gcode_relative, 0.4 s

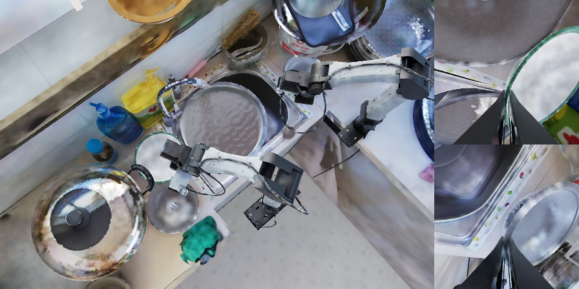R 242 -120 75, 24 -28 -93, 61 -70 36, 8. L 301 402 69, 28 17 -95, 79 52 32, 8. Camera 47 451 1167, 21 -17 -96, -63 -77 0

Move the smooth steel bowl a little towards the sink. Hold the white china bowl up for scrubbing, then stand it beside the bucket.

T1 G91 G1 X-7.1 Y14.1 Z-28.2 A-1.7 B2.1 C-0.3 S0.0
T2 G91 G1 X-45.6 Y-30.9 Z25.3 A-1.0 B2.3 C-7.0 S0.0
